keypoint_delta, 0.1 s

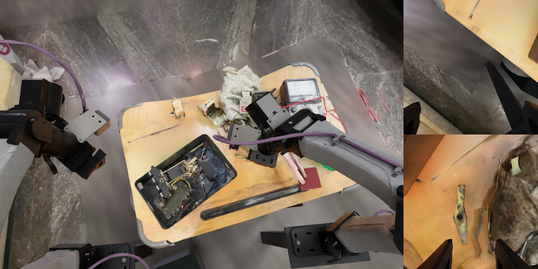R 147 738 208, -17 98 10, 26 -5 96, 35. L -275 639 178, 8 99 12, 79 1 -61, 88. Camera 798, 0 95 33, 100 0 0

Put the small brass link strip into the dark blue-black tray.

R499507493497497493493502485 L502499504507499497502501506
